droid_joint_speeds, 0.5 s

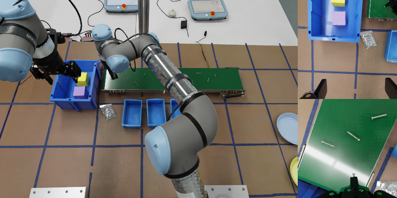R joints 120 -41 47 -98 -91 98, 646 144 60, 0 0 -100, -92 -39 0, 1. L joints -87 -85 -89 -96 91 0, 461 277 306, 1 -1 -100, 6 -100 1, 88. Camera 77 -17 915, 46 -3 -89, -1 -100 2

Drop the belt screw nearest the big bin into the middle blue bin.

[-0.10, -0.25, 0.48, -0.23, 0.01, -0.37, 1.00, 0.00, 0.00, 0.00, 0.00, 0.00, 0.00, 0.00]
